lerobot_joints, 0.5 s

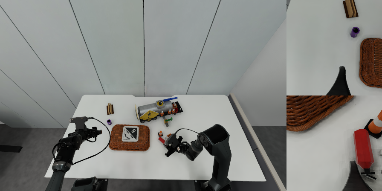R joints 27 116 -20 -13 -47 -9, 262 -121 33, 48 51 -71, 73 -69 0, 37. L joints 9 54 -37 -4 37 3, 257 342 255, 60 7 -79, 12 -99 0, 60. Camera -60 24 955, 63 2 -77, 1 -100 -2
{"right_j1.pos": 26.7, "right_j2.pos": 115.8, "right_j3.pos": -19.7, "right_j4.pos": -12.7, "right_j5.pos": -46.7, "right_j6.pos": -8.7, "right_grip.pos": 37, "left_j1.pos": 8.8, "left_j2.pos": 53.6, "left_j3.pos": -36.6, "left_j4.pos": -4.2, "left_j5.pos": 36.8, "left_j6.pos": 3.0, "left_grip.pos": 60}

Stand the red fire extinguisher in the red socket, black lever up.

{"right_j1.pos": 28.3, "right_j2.pos": 122.2, "right_j3.pos": -24.6, "right_j4.pos": -10.8, "right_j5.pos": -48.4, "right_j6.pos": -9.1, "right_grip.pos": 37, "left_j1.pos": 8.8, "left_j2.pos": 53.6, "left_j3.pos": -36.6, "left_j4.pos": -4.2, "left_j5.pos": 36.8, "left_j6.pos": 3.0, "left_grip.pos": 60}
